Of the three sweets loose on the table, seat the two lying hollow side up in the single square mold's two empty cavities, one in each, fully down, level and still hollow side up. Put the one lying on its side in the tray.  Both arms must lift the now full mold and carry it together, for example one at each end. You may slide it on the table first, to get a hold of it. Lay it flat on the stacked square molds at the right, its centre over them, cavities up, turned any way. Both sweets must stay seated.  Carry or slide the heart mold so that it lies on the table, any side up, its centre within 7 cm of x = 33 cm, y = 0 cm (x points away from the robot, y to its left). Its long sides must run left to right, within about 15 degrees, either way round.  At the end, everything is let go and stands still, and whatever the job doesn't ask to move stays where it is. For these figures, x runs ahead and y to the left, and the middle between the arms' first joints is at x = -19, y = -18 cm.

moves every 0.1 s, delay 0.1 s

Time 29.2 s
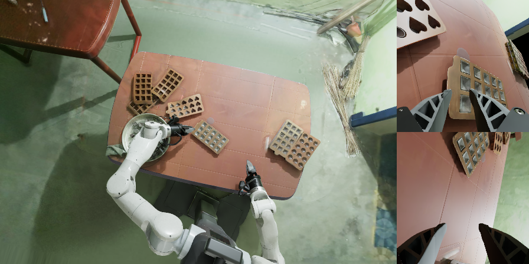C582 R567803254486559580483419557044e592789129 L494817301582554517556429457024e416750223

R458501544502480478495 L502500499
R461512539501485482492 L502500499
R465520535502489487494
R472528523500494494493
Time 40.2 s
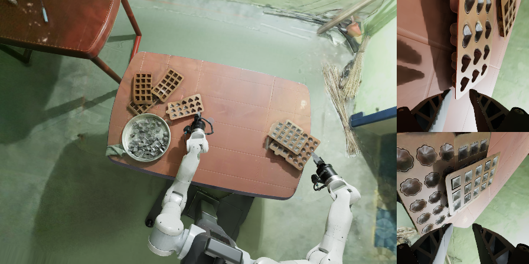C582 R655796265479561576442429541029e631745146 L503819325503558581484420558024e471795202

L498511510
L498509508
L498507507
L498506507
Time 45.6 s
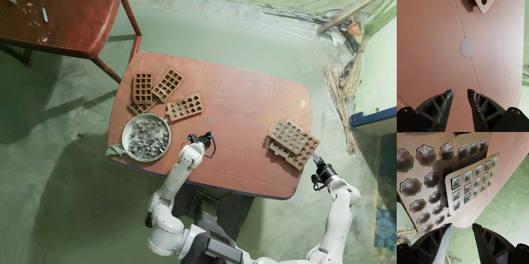C582 R655796265479561576442429541029e631745146 L518811294541574553544433560021e452793200

L456491540495502518509
L456498540494503518513e485468548
L456501539494503518509e485464545
L453503539494502518513
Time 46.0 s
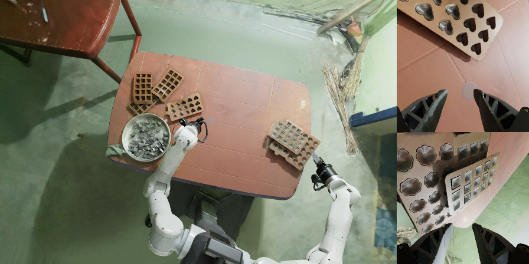C582 R655796265479561576442429541029e631745146 L500808310523587545562452562038e449783221

L455504538494502515509
L454505538495501514513
L452506537496501513509e499468527
L455506536496501511513e501467525
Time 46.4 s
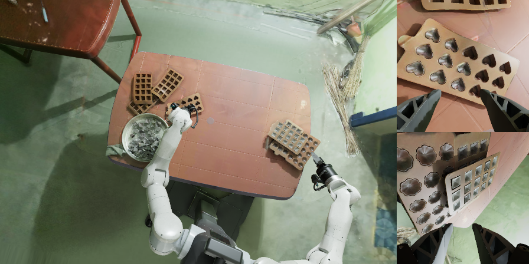C582 R655796265479561576442429541029e631745146 L481810326504592538574472561055e449770234

L453506535496500511509
L463506528496500510513
L470505522496501509509
L480504516497501507513
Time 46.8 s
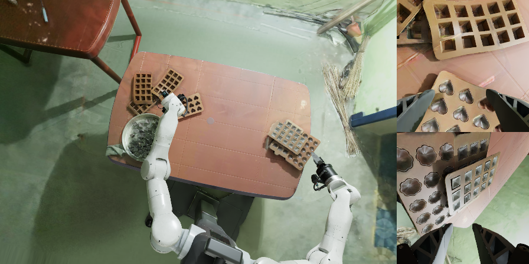C582 R655796265479561576442429541029e631745146 L464812339490594533578487561071e452758243

L485502510498499505509
L494502504498500502505
hold
hold
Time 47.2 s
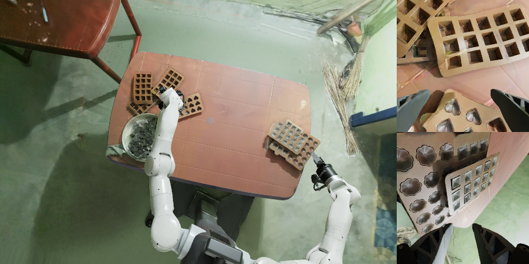C582 R655796265479561576442429541029e631745146 L458813343484594531579493561082e457752247

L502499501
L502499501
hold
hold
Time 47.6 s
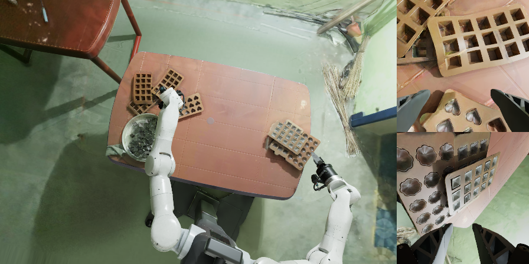C582 R655796265479561576442429541029e631745146 L459813343484594530579493561082e458752247

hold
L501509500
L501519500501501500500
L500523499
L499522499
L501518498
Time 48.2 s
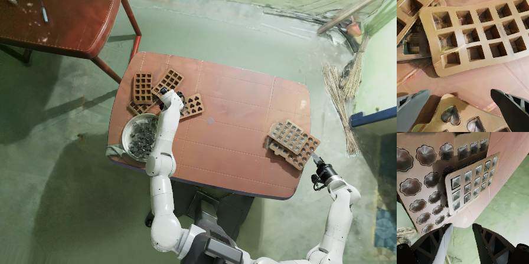C582 R655796265479561576442429541029e631745146 L459820343485594532580493560082e459753247

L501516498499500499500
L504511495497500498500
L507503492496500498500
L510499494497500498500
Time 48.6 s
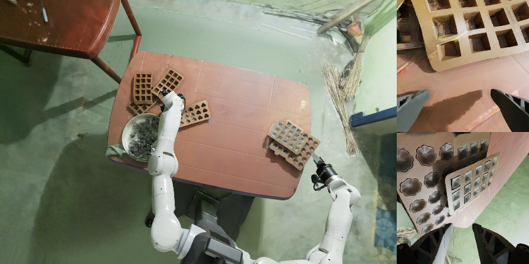C582 R655796265479561576442429541029e631745146 L460825342486595529580493560082e461753248

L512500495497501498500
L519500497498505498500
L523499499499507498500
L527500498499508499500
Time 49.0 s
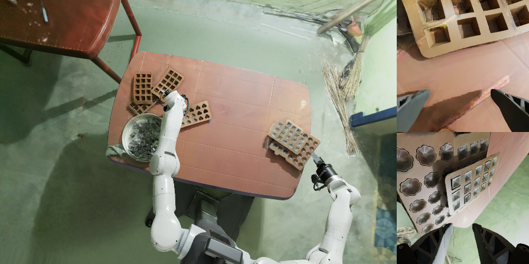C582 R655796265479561576442429541029e631745146 L466825340490596526582493556082e463753248

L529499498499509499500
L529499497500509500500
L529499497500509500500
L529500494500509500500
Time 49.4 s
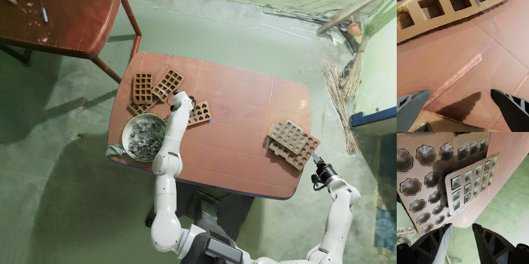C582 R655796265479561576442429541029e631745146 L478825339494596526589493546082e466754248

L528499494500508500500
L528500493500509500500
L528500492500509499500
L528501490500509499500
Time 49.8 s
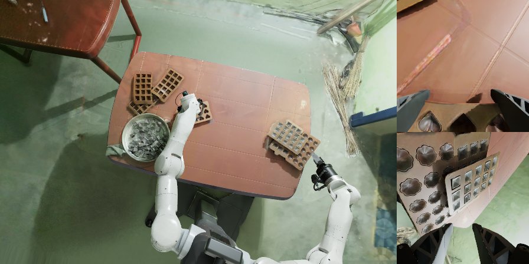C582 R655796265479561576442429541029e631745146 L489825337497596527594493534082e468756247

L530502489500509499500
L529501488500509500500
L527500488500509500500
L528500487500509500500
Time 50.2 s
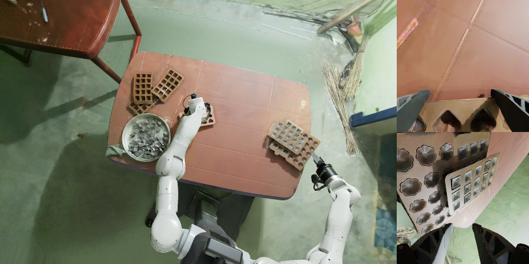C582 R655796265479561576442429541029e631745146 L500825333501596527597493522082e469760245

L527500486500509500500
L527501485500510499500
L526501484500510499500e495502499
L525501482499509500500e494500500
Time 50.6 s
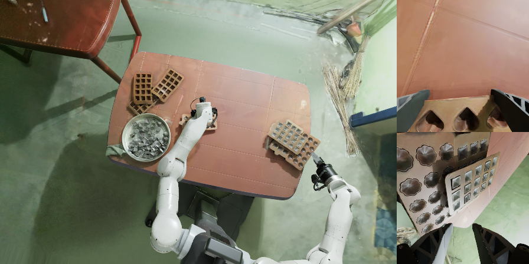C582 R655796265479561576442429541029e631745146 L511825327504596527599493509082e470762243

L522500484500508500500
L517499487501507500500
L514501487500506500500
L510501489500505500500e493496502
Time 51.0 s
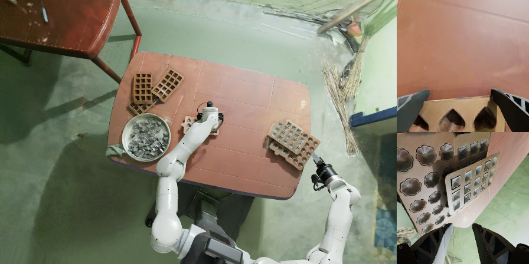C582 R655796265479561576442429541029e631745146 L519825321507596526600493498083e468763243

L509501491499504500500e492493504
L504500496
L502500499
hold
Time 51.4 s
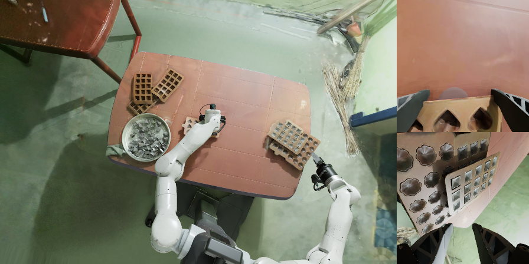C582 R655796265479561576442429541029e631745146 L522825318508596525600493493083e466762244

hold
L498500494500505499500
L495500488500510499500
L492501486500512500500
L493501485500513501500e474492500
